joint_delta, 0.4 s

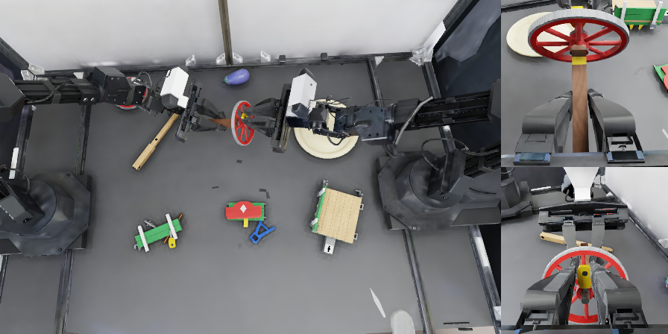R joints -23 -2 49 -11 -32 8, 158 -39 187, 28 92 -26, 96 -29 0, 15. L joints 40 17 31 81 -51 -44, 175 21 119, -24 -89 -39, -96 27 -2, 14. Camera -162 -30 810, 31 -1 -95, -6 -100 -1

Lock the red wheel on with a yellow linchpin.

R500506509505484495485 L500500500500500500486
